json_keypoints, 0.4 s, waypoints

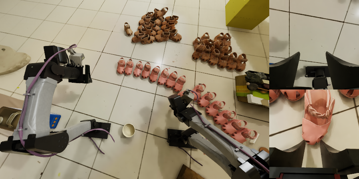R 213 -269 30, 57 -33 -75, -50 -87 1, 38. L 278 350 228, 45 0 -89, -1 -100 0, 68. Camera 57 4 728, 34 7 -94, 9 -100 -4
{"right": {"points": [144.4, -229.1, 120.4, 227.5, -244.0, 30.2, 198.5, -294.5, 30.7]}, "left": {"points": [223.7, 350.1, 335.5, 277.3, 305.6, 228.3, 278.3, 393.7, 228.4]}}

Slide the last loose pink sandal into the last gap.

{"right": {"points": [171.5, -240.1, 120.7, 252.7, -261.1, 30.1, 220.2, -309.4, 30.8]}, "left": {"points": [224.2, 350.5, 336.2, 277.1, 305.2, 228.9, 279.1, 393.9, 229.1]}}
